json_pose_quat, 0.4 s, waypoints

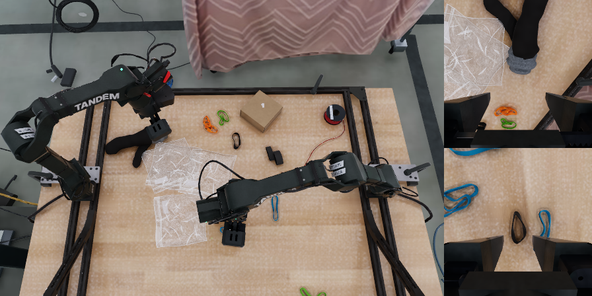R -89 -17 48, 0 0 -100, -99 13 0, 39. L 195 224 143, 11 -12 -99, 89 45 4, 79. Camera -276 23 1043, 38 0 -92, -1 -100 0
{"right": {"position": [-0.089, -0.017, 0.048], "rotation": [0.002, 0.660, -0.751, 0.000], "gripper": 0.039}, "left": {"position": [0.195, 0.224, 0.143], "rotation": [0.079, 0.523, 0.848, -0.025], "gripper": 0.079}}

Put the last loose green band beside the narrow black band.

{"right": {"position": [-0.114, -0.027, 0.048], "rotation": [0.000, 0.660, -0.751, -0.003]}, "left": {"position": [0.194, 0.223, 0.143], "rotation": [0.078, 0.524, 0.848, -0.023], "gripper": 0.080}}
